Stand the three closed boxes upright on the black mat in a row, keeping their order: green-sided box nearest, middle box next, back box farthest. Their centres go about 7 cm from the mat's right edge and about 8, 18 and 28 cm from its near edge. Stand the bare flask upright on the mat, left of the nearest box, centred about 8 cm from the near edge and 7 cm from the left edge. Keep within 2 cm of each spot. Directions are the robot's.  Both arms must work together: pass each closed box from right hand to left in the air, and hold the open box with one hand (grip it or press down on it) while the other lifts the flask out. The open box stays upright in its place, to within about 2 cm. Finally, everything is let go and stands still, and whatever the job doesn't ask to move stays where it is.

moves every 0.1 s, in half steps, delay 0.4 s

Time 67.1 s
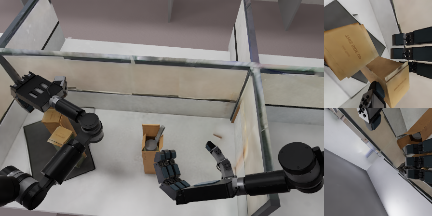C554 R527669335485472595599502517092e630587309 L387703408495599510401496487041e406687307

hold
L503510506508500497500
L507520511513500493500
L507524511515500493500
L503514508510500495500
L500514500
L500518498
L500512500498500502525
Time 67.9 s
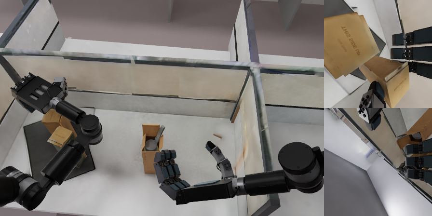C554 R527669335485472595599502517092e630587309 L388705410498598517401500487041e406688307

L500504500498500502525
L500500498500500500507
hold
hold
hold
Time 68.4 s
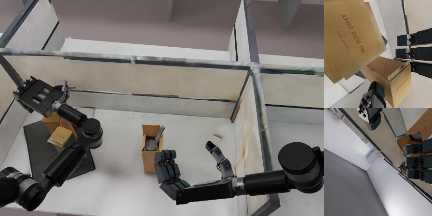C554 R527669335485472595599502517092e630587309 L388708411499598520401501488058e406688307

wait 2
L504498496500500500515
L509492491500500500515
L508482495500500500516
L502474500500500500511
L500472500
